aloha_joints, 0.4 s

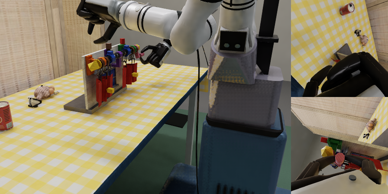R joints 80 -68 -44 -94 -81 50 182, 425 -189 160, 66 72 19, 26 2 -97, 14, tips -7 81 131, -5 120 138, -14 89 85, -32 88 81, -51 93 79. L joints 1 -53 -18 -121 101 75 44, 346 302 301, 57 -16 -81, 71 -41 58, 27, tips 13 71 133, 16 121 140, 20 86 84, 37 87 77, 55 94 72. Camera -49 878 391, 36 -86 -35, -92 -39 0
[0.012, -0.925, -0.319, -2.117, 1.757, 1.301, 0.776, 0.26, 0.013, 0.071, 0.133, 0.016, 0.121, 0.140, 0.020, 0.086, 0.084, 0.037, 0.087, 0.077, 0.055, 0.094, 0.072, 1.389, -1.195, -0.769, -1.645, -1.416, 0.881, 3.169, 0.14, -0.007, 0.081, 0.131, -0.005, 0.120, 0.138, -0.014, 0.089, 0.085, -0.032, 0.088, 0.081, -0.051, 0.093, 0.079]

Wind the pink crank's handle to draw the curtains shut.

[0.012, -0.925, -0.319, -2.117, 1.757, 1.301, 0.776, 0.30, 0.013, 0.071, 0.133, 0.016, 0.121, 0.140, 0.020, 0.086, 0.084, 0.037, 0.087, 0.077, 0.056, 0.094, 0.073, 1.406, -1.229, -0.769, -1.526, -1.470, 0.861, 3.303, 0.00, -0.007, 0.081, 0.131, -0.005, 0.120, 0.138, -0.014, 0.089, 0.085, -0.032, 0.088, 0.081, -0.051, 0.093, 0.079]
